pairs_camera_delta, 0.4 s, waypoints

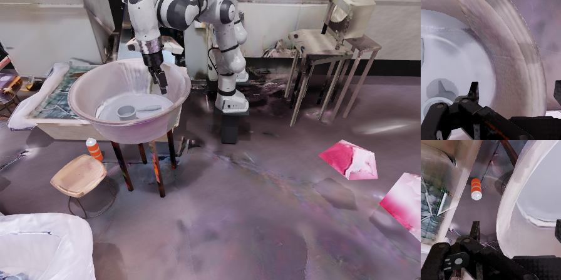R -398 -507 1356, -30 83 47, 42 56 -71, 87. L -204 -210 1058, 7 72 69, 47 59 -66, 88. Camera 1371, 1 -72 -70

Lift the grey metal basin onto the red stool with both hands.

done
